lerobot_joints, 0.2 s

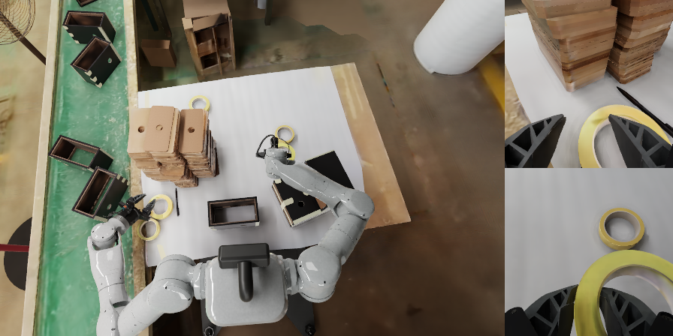R joints -31 -48 19 -104 124 25 -77, 504 -136 126, 52 -5 -85, -9 -100 0, 24. L joints 131 -45 -125 -94 -29 9 -51, 335 430 67, 71 -42 -57, -51 -86 0, 46. Camera 46 -18 1278, 32 -2 -95, -5 -100 0
{"right_j1.pos": -30.9, "right_j2.pos": -47.7, "right_j3.pos": 19.0, "right_j4.pos": -104.5, "right_j5.pos": 123.8, "right_j6.pos": 24.6, "right_j7.pos": -76.8, "right_grip.pos": 30, "left_j1.pos": 131.0, "left_j2.pos": -45.1, "left_j3.pos": -124.8, "left_j4.pos": -93.7, "left_j5.pos": -28.7, "left_j6.pos": 9.2, "left_j7.pos": -50.9, "left_grip.pos": 58}

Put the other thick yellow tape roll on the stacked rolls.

{"right_j1.pos": -30.8, "right_j2.pos": -48.2, "right_j3.pos": 18.8, "right_j4.pos": -103.2, "right_j5.pos": 123.0, "right_j6.pos": 24.4, "right_j7.pos": -76.0, "right_grip.pos": 0, "left_j1.pos": 130.4, "left_j2.pos": -45.1, "left_j3.pos": -123.7, "left_j4.pos": -92.8, "left_j5.pos": -28.4, "left_j6.pos": 8.5, "left_j7.pos": -50.7, "left_grip.pos": 59}
